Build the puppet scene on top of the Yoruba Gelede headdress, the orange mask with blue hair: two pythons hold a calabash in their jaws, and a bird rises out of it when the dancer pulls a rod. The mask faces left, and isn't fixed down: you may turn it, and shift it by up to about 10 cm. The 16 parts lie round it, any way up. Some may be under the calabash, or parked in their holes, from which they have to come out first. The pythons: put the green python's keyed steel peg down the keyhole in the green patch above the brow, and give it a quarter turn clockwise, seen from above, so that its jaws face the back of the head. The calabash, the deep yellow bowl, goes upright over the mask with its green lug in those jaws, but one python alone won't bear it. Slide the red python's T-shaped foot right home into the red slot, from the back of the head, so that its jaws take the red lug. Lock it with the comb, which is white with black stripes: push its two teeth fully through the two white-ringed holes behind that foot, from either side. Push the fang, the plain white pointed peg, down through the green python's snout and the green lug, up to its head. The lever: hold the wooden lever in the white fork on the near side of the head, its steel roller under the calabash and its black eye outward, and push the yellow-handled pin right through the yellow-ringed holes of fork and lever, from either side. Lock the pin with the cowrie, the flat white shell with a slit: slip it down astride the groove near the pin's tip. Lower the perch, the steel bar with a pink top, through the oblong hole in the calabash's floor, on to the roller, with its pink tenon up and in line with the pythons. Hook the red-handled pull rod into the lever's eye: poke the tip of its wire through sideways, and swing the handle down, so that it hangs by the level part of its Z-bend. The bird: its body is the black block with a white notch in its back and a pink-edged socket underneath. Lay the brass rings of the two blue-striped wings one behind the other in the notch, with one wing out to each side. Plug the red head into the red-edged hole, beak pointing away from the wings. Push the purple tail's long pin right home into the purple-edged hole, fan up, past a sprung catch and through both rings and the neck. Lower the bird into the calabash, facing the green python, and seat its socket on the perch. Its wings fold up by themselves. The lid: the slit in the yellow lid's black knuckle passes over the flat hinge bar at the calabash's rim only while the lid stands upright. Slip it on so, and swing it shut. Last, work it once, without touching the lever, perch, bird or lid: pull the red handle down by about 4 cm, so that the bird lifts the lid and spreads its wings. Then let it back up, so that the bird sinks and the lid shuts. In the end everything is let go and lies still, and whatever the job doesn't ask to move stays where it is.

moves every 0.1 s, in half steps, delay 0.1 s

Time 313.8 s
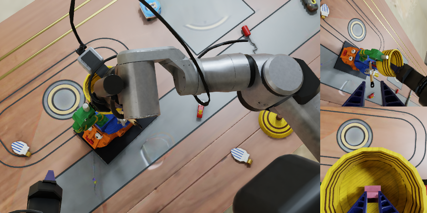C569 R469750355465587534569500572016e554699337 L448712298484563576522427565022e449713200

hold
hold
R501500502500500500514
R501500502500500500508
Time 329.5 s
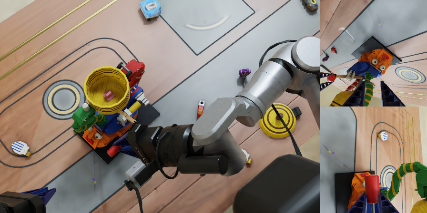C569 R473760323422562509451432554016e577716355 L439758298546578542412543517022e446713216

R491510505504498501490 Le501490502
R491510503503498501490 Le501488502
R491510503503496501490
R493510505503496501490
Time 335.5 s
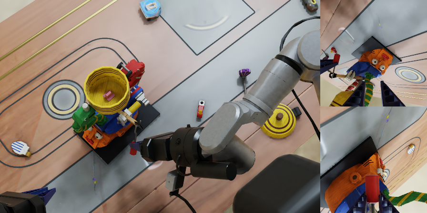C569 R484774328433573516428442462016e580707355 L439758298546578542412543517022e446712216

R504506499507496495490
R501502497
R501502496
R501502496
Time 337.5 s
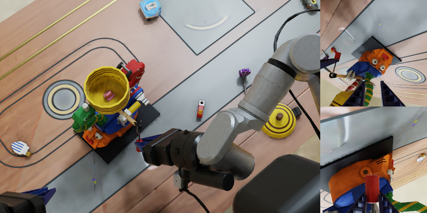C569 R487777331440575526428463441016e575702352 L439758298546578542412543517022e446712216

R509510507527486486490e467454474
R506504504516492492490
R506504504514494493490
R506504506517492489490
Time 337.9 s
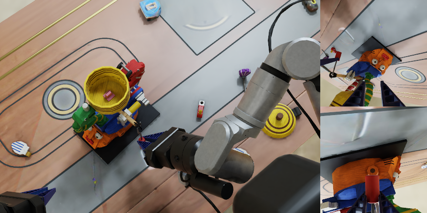C569 R488778332444575534430479431016e570697349 L439758298546578542412543517022e446712216

R506504504516492490490e479480482
R506504506518494491490e478482480
R507504508522492490490
R506504506517492489490
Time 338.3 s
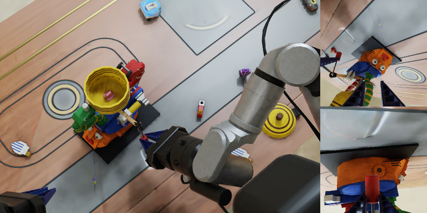C569 R490779334447574541433493426016e566694346 L439758298546578542412543517022e446712216

R501500504509496495490
hold
hold
hold
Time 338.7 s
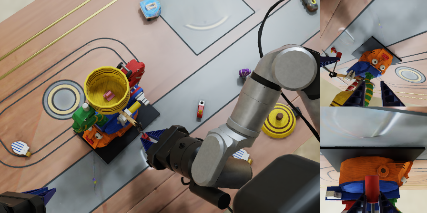C569 R490779335449574544434499425016e564693344 L439758298546578542412543517022e446712216

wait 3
R501502497500500500514
R501502497500500500509
R500500500498500501507
hold
hold
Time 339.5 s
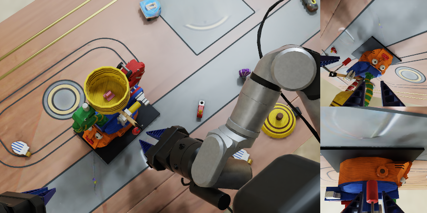C569 R490779335449574544434499425025e564693344 L439758298546578542412543517022e446712216

hold
R506492494
R512484487
R520468480
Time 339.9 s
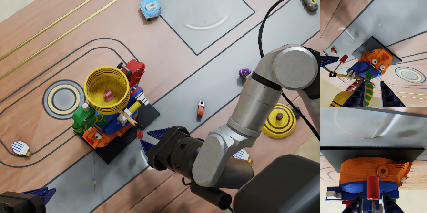C569 R491779334449574544434499425025e565692344 L439758298546578542412543517022e446712216

R526458478
R515472484
R504490492
hold
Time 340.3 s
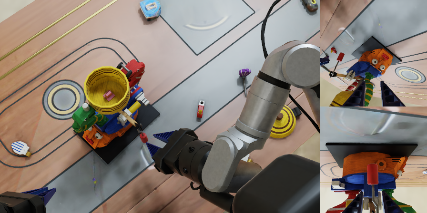C569 R495773331448574544434499424025e566689343 L439758298546578542412543517022e446712216

hold
hold
hold
hold
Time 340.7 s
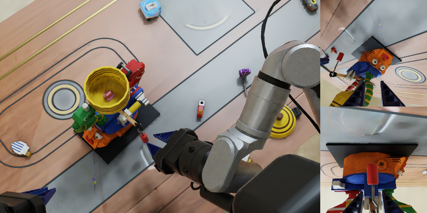C569 R495773331448574544434499425025e566689343 L439758298546578542412543517022e446712216

hold
hold
hold
hold
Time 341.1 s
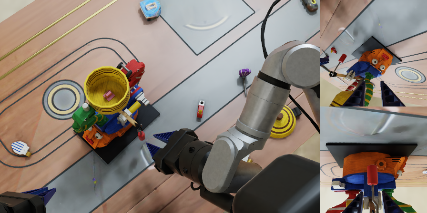C569 R495773331448574544434499425025e566688343 L439758298546578542412543517022e446712216

hold
hold
hold
hold
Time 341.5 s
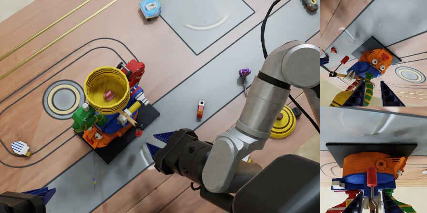C569 R495773331448574544434499425025e566688343 L439758298546578542412543517022e446712216

hold
hold
hold
hold
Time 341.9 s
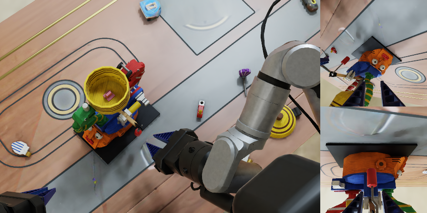C569 R495773331448574544434499425025e566688343 L439758298546578542412543517022e446712216

hold
hold
hold
hold
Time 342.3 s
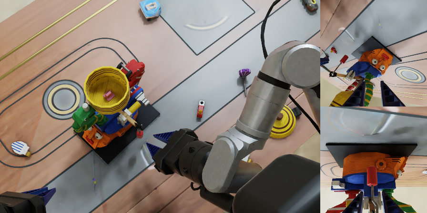C569 R495773331448574544434499425025e566688343 L439758298546578542412543517022e446712216

hold
hold
hold
hold
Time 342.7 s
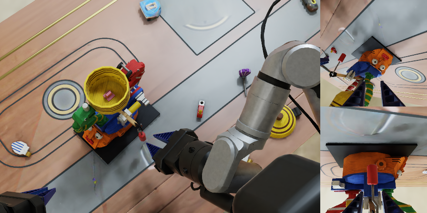C569 R495773331448574544434499425025e566688343 L439758298546578542412543517022e446712216

hold
hold
hold
hold
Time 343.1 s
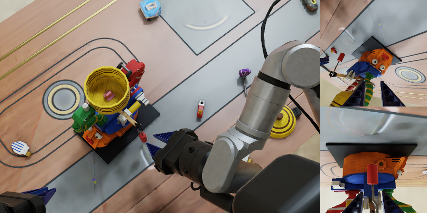C569 R495773331448574544434499425025e566688343 L439758298546578542412543517022e446712216

hold
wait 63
R500482506496502508500
R500464511492506513500
R498440518487508524506
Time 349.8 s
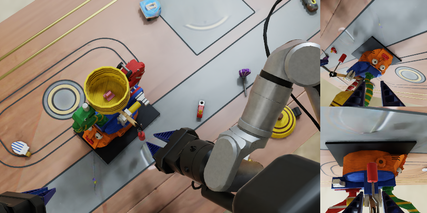C569 R495771331447573543434495425025e569688344 L439758298546578542412543517022e446712216

R497424520485510529506
R500418523483512530508e575502532
R497418520482512532505e575510530
R500422523482512532506
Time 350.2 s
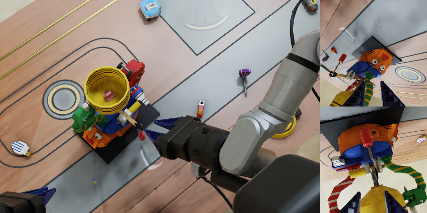C569 R494756336436565540431474432033e582686349 L439758298546578542412543517022e446712216

R499420522484510531500
R500420523484512531500
R500420523481512530500
R500420523481512530500e555514510
